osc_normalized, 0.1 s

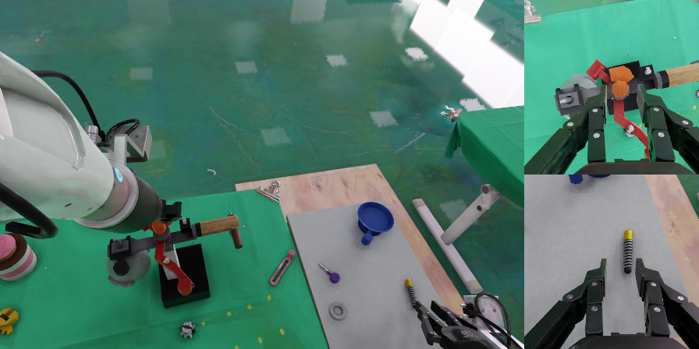R 371 -500 73, 75 -13 -64, -18 -98 -1, 31. L 548 34 286, 45 -7 -89, -12 -99 1, 32. Camera 220 -48 763, 63 -19 -75, -20 -98 7

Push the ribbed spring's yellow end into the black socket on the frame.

[0.010, -0.010, -0.026, 0.001, 0.003, -0.004, 0.38, 0.000, 0.000, 0.000, 0.000, 0.000, 0.000, 0.32]
